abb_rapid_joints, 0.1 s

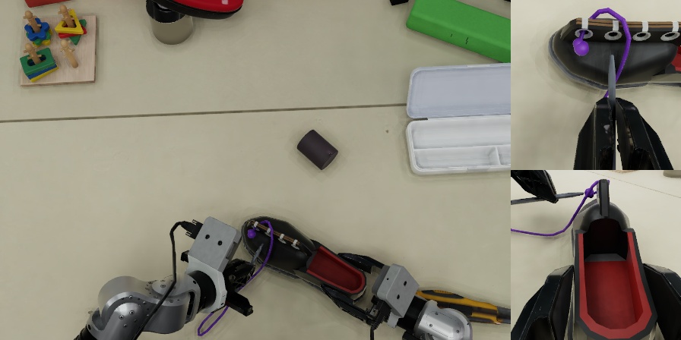R joints 2 -35 13 1 27 -11 46, 250 -90 36, 52 83 -18, 85 -53 -1, 49. L joints -31 36 -13 -23 -96 74 34, 257 36 56, 41 -58 -71, -51 -79 34, 5. Camera 66 31 930, 36 -1 -93, -3 -100 0
T_ROB_R: MoveAbsJ [1.7,-35.4,13.1,1.4,26.7,-10.6,45.8], vmax, fine, tool0;
T_ROB_R: g_MoveTo 48.8;
T_ROB_L: MoveAbsJ [-30.9,35.6,-13.4,-22.8,-95.6,73.8,34.3], vmax, fine, tool0;
T_ROB_L: g_MoveTo 4.8;

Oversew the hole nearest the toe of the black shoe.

T_ROB_R: g_MoveTo 6.5;
T_ROB_L: MoveAbsJ [-33.8,33.9,-14.8,-19.6,-93.8,73.9,33.6], vmax, fine, tool0;
T_ROB_L: g_MoveTo 0.0;
